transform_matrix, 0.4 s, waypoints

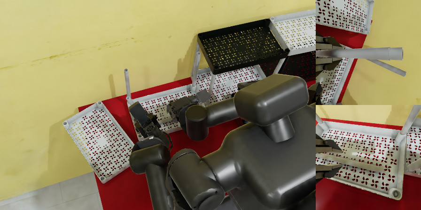R 425 45 75, 37 2 -93, -93 -6 -38, 27. L 438 183 157, 81 -6 -58, 11 -96 25, 17. Camera -200 431 1375, 46 -23 -86, -45 -89 0
right matrix: 0.062 -0.925 0.375 0.425 -0.998 -0.059 0.021 0.045 0.003 -0.375 -0.927 0.075; gripper: 0.027
left matrix: 0.575 0.112 0.810 0.438 0.270 -0.961 -0.058 0.183 0.772 0.252 -0.583 0.157; gripper: 0.017

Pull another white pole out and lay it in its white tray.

right matrix: 0.171 -0.875 0.453 0.436 -0.944 -0.277 -0.178 0.012 0.281 -0.398 -0.874 0.112; gripper: 0.034
left matrix: 0.636 0.293 0.714 0.469 0.508 -0.856 -0.101 0.166 0.582 0.427 -0.692 0.138; gripper: 0.000
